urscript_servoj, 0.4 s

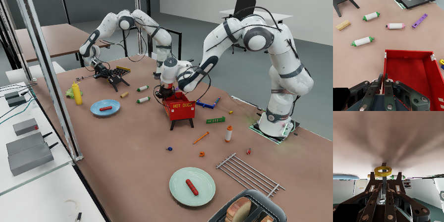R joints -25 49 -14 -94 44 77 18, 447 -650 65, -23 90 -36, -97 -25 0, 10. L joints -27 32 -25 -109 -24 149 86, 374 -43 105, -19 -41 -89, -91 42 0, 5. Camera 1126 908 806, -53 -65 -55, -78 63 0
servoj([-0.4346, 0.8491, -0.2456, -1.6420, 0.7666, 1.3487, 0.3144]) # right
rq_move(226) # right
servoj([-0.4793, 0.5613, -0.4422, -1.9077, -0.4117, 2.5946, 1.5001]) # left
rq_move(239) # left

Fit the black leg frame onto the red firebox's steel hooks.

rq_move(255) # right
servoj([-0.4406, 0.5068, -0.5063, -1.9676, -0.5643, 2.6942, 1.4612]) # left
rq_move(255) # left
